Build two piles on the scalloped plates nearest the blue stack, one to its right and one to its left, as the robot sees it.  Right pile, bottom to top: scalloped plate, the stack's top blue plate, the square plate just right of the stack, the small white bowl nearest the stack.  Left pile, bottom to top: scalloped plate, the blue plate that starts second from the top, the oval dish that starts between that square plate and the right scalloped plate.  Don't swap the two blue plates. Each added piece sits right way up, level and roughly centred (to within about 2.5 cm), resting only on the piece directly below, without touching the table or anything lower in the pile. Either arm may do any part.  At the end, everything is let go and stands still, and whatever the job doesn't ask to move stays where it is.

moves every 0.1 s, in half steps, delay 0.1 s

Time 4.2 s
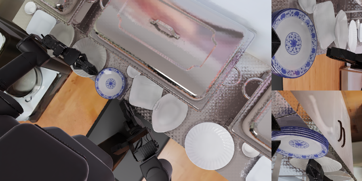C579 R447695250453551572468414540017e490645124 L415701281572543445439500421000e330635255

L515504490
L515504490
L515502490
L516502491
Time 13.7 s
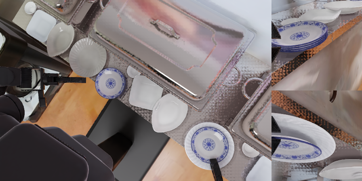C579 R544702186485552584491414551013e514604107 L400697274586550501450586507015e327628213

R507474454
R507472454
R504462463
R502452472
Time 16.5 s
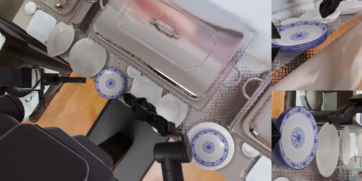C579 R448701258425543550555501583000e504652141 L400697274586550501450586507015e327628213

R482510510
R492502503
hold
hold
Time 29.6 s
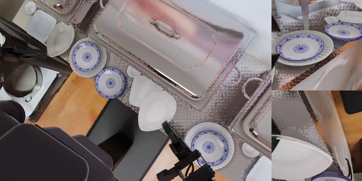C579 R487693228457570557457429556004e519619116 L358681303584554505446584493037e312600243

R374490554502498499497
R375492562
R378490573504496499497
R380492576
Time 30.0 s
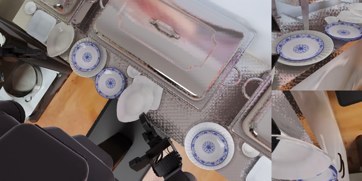C579 R463694238459572555455431556004e510634123 L358681303584554505446584493037e312600243

R383492581
R386496582503498500497
R389496585
R388496588503498500497
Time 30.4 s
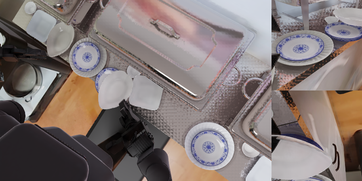C579 R444694252459572556453431555004e496651135 L358681303584554505446584493037e312600243

R392498590
R395496590500498500497
R404496596e455532617
R408494603502498499497e472522624
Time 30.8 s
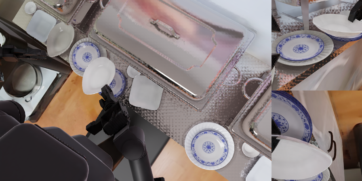C579 R423695269459573555453431556004e479661154 L358681303584554505446584493037e312600243

R423496600503496493497
R429492598
R447498578e524494612
R462504561e553488604
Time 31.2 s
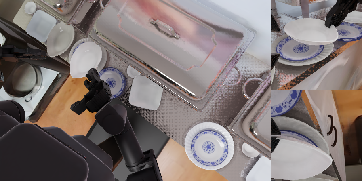C579 R408695288459573555452432556004e475663176 L358681303584554505446584493037e312600243

R481518533501496494497
R498526514503498493497
R498516504
R498504501e515496511
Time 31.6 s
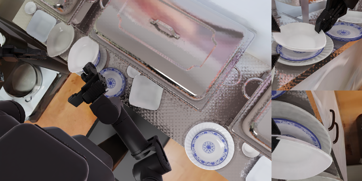C579 R405698294460574555450433555004e481662188 L358681303584554505446584493037e312600243

Re515496511
hold
hold
hold
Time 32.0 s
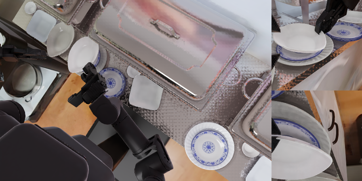C579 R404699294460574555450433555004e482662189 L358681303584554505446584493037e312600243

hold
R503504500
R503510500
R503514498e521496512
R503510498e526494516
R503510498499498496497
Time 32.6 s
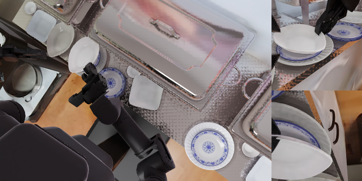C579 R405700294460573555451432555004e484661190 L358681303584554505446584493037e312600243

R500512500
R502514499
R500508500e515496511
R500508500e519494513
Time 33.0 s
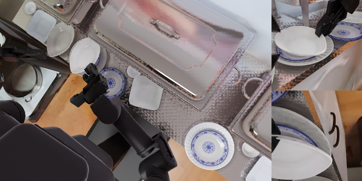C579 R405702294461574555450433555004e486661191 L358681303584554505446584493037e312600243

R503514500
R502516499
R500500500500500500497
R500500500
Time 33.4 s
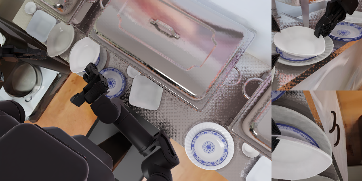C579 R405702295460573556450432554004e488660193 L358681303584554505446584493037e312600243

hold
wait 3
R497498502500500500514
R495496503500500500511
R503482493500500500508
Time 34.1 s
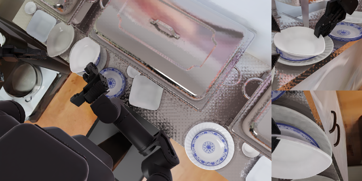C579 R405702295460573556450432554008e488660193 L358681303584554505446584493037e312600243

R515472480
R522466472e538496491
R524468471e540494491
R519460475
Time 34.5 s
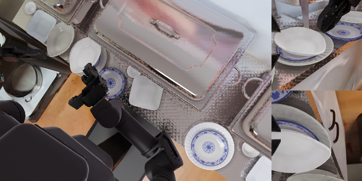C579 R407695291460573556451432554013e492660192 L358681303584554505446584493037e312600243

R515452480
R523460477
R533472474
R557498453500506500500
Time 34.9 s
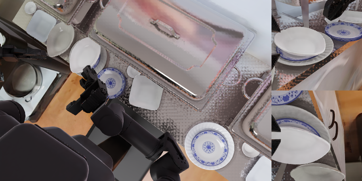C579 R410686287460573556450431553013e497659188 L358681303584554505446584493037e312600243

R572516433500508500500
R590530413498516501500e566486385
R598528410502522503500
R597532398503528505500
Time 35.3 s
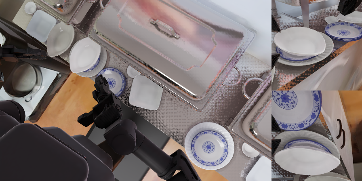C579 R428688272465570563457429556013e509656168 L358681303584554505446584493037e312600243

R596534397502532506500
R593536392502534506500
R594534393502536506500
R590536391500540507500
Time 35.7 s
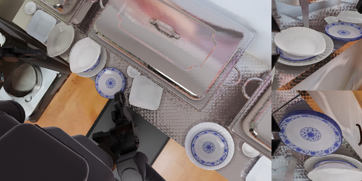C579 R449692254480564574476423559013e516645141 L358681303584554505446584493037e312600243

R591534396503542508500e490428395
R573534405503540508500e478444416
R567534417502540506500
R543528446501530504500
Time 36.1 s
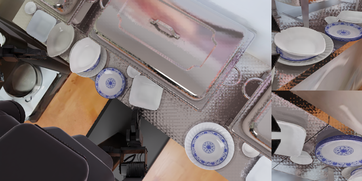C579 R465695240498559581496419559013e515635126 L358681303584554505446584493037e312600243

R529528465498520504500
R517522496500512503500
R509524513
R504514512
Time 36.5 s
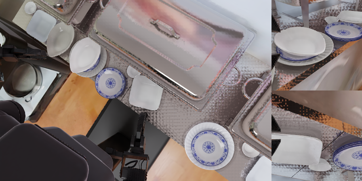C579 R470700235507559581506419558013e512634122 L358681303584554505446584493037e312600243

R503506505
hold
hold
hold
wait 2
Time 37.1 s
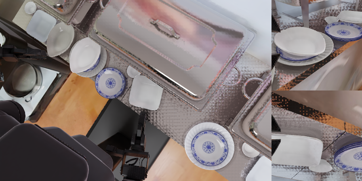C579 R471701237507559581506419558013e511635123 L358681303584554505446584493037e312600243

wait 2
R501508512
R503516522
R506516525500502500500
R505512521
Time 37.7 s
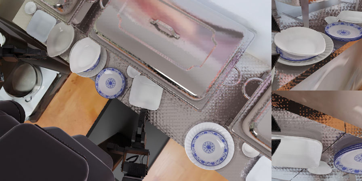C579 R471704240507559580506419559013e510637125 L358681303584554505446584493037e312600243

R503510518
R503512518
R503512518
R503510518
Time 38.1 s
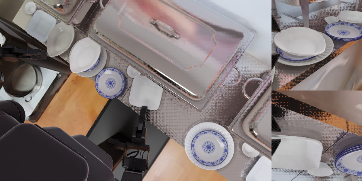C579 R471706243507559580506419559013e509640126 L358681303584554505446584493037e312600243

R502506510502500499495
R501504502502500499495
R500502497500500500488
R499502498500500500490
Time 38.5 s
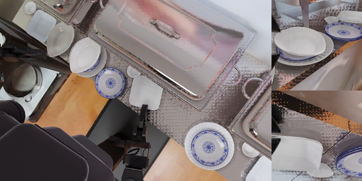C579 R472707244508559581506419558004e508641127 L358681303584554505446584493037e312600243

hold
hold
R500488493
R499472488
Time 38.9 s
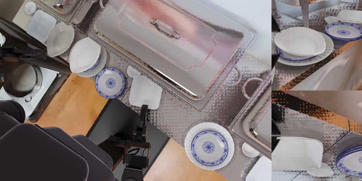C579 R472706244508558581506419558003e509641127 L358681303584554505446584493037e312600243

R498460487
R496452491
R498454494
R499464496
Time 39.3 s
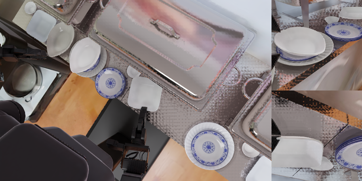C579 R472700242508559580506419559003e510638126 L358681303584554505446584493037e312600243

R500478497
R500488500
R500494500
R501494502
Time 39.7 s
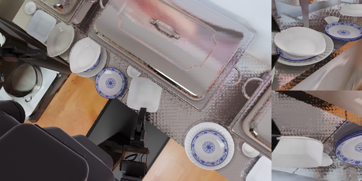C579 R471697242508559580506419559003e511637125 L358681303584554505446584493037e312600243

R501494502
R501494502
R501494502
R501494502
R501494502
R501494502
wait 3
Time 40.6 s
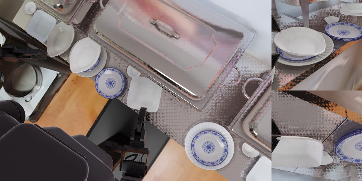C579 R472696242508559581506419558003e511636124 L358681303584554505446584493037e312600243

hold
R513496481
R524494461
R545492432
R560490414500500503498
R572494408
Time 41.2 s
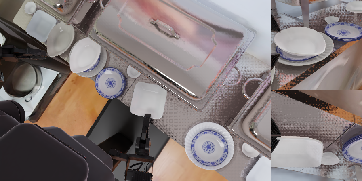C579 R478694232508558581507418557003e519626122 L358681303584554505446584493037e312600243

R577498407
R583502413498500501498
R587506415
R589508421
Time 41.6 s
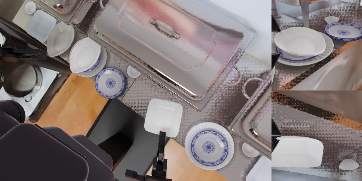C579 R494694214507558581510418557003e536602126 L358681303584554505446584493037e312600243

R590510423499496498498
R597512425
R602510429502498499498
R605510430e519456545
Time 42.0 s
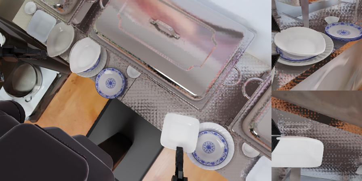C579 R512695198506557582510418556003e544585136 L358681303584554505446584493037e312600243

R608510432e517468542
R596508443
R592506450498500501498
R575508467
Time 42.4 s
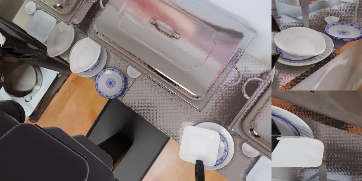C579 R531696186505557582511418556003e547579142 L358681303584554505446584493037e312600243

R560512478
R533518492
R515524497
R503516500
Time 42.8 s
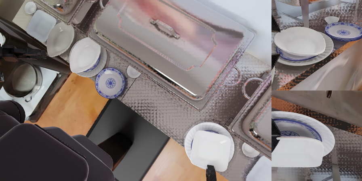C579 R541700182505557582510418556003e547579142 L358681303584554505446584493037e312600243

R503506500
R503502500
R503502500
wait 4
R502506499
R503510498502500499498
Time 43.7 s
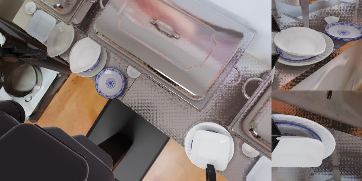C579 R541701182505557582511418556003e547581141 L358681303584554505446584493037e312600243

R502510499
R502510499
R503510500
R503508500
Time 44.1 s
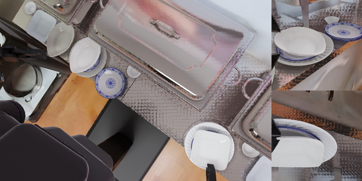C579 R542703182506556583510417555003e546583139 L358681303584554505446584493037e312600243

R500500500
R500500500
hold
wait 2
R501496502500500500514
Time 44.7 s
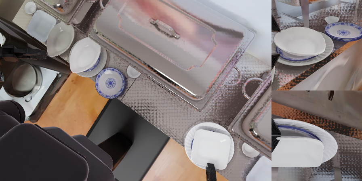C579 R542703182506556583510417555003e546583139 L358681303584554505446584493037e312600243

R501492504500500500512
R501482487500500500509
R499476467
R498472455
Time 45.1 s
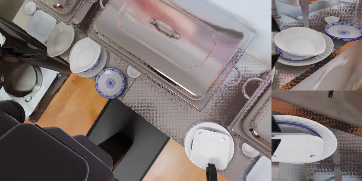C579 R542700181506555583511417554012e546582140 L358681303584554505446584493037e312600243

R497470453
R496462463
R494452475
R481464504497498500500
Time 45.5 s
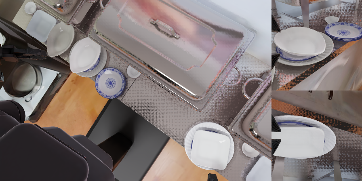C579 R541693174506555583511417554013e547577143 L358681303584554505446584493037e312600243

R469482526494496499500
R444494563494492499500
R428500589493490497500
R416500610494490499500
